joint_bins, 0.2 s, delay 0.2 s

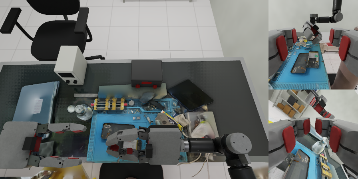R joints -90 103 -98 86 77 -81 48, 298 59 157, 0 100 -1, 78 0 63, 20. L joints -91 -59 98 -90 -118 84 92, 297 146 203, 0 -100 -6, -100 0 -3, 93. Torso joints 76. Base. Camera 278 -53 732, 39 2 -92, 0 -100 -2

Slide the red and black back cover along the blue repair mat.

135 126 128 121 128 130 51 49 128 128 128 128 128 128 128 235 128 128 128 128
